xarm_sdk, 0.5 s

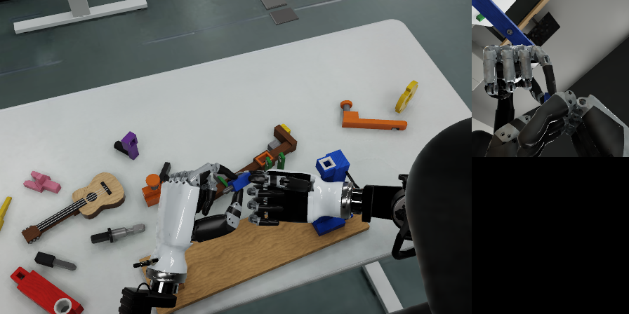R 372 57 238, 27 66 70, 59 47 -66, 33, tips -46 122 179, -51 177 197, -52 124 145, -72 130 134, -91 136 124. L 364 69 241, 11 -98 18, 72 21 67, 13, tips 52 117 185, 55 168 195, 55 125 144, 76 130 135, 96 133 126. Camera -14 172 858, 56 -15 -82, -26 -97 0
right.set_servo_cartesian([371.7, 57.3, 237.7, -43.4, -15.1, -37.7])
right.set_gripper_position(304)
right.move_thumb(-46.2, 121.7, 179.0)
right.move_index(-51.0, 176.5, 196.6)
right.move_middle(-52.4, 124.5, 144.9)
right.move_ring(-71.6, 130.1, 133.8)
right.move_little(-90.9, 136.1, 123.7)
left.set_servo_cartesian([363.7, 69.0, 240.6, 74.5, 46.3, -4.7])
left.set_gripper_position(123)
left.move_thumb(51.6, 116.6, 185.0)
left.move_index(54.9, 167.8, 195.4)
left.move_middle(55.0, 125.0, 144.0)
left.move_ring(75.9, 129.7, 135.3)
left.move_little(96.2, 133.3, 126.4)

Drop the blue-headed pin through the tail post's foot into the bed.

right.set_servo_cartesian([371.7, 57.3, 237.3, -43.3, -15.1, -37.7])
right.set_gripper_position(0)
right.move_thumb(-45.7, 126.7, 177.1)
right.move_index(-52.1, 166.3, 195.7)
left.set_servo_cartesian([363.8, 69.1, 241.1, 74.5, 46.3, -4.6])
left.set_gripper_position(454)
left.move_thumb(51.5, 114.0, 185.3)
left.move_index(55.0, 172.0, 196.0)
